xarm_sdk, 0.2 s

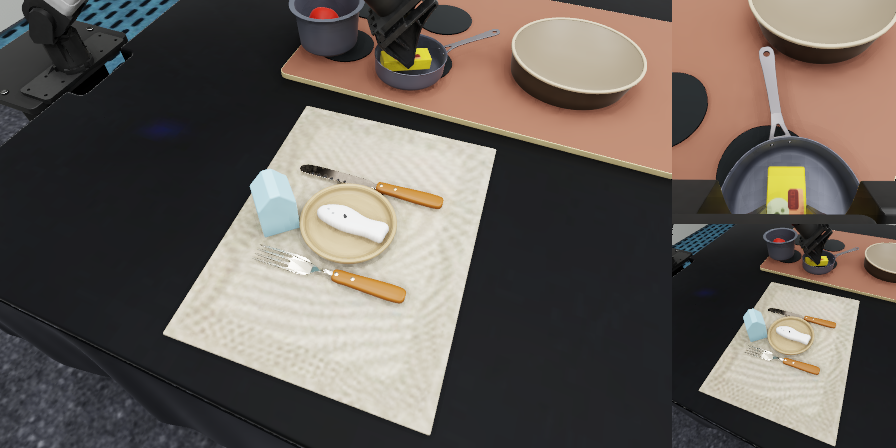R 569 188 41, 59 35 -73, 51 -86 0, 30. Camera 731 -447 468, -25 52 -82, 92 40 -2
arm.set_servo_cartesian([569.1, 187.8, 40.7, -179.9, -43.4, 30.4])
arm.set_gripper_position(341)

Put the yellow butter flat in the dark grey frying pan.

arm.set_servo_cartesian([575.4, 187.2, 36.4, -180.0, -44.8, 30.5])
arm.set_gripper_position(0)
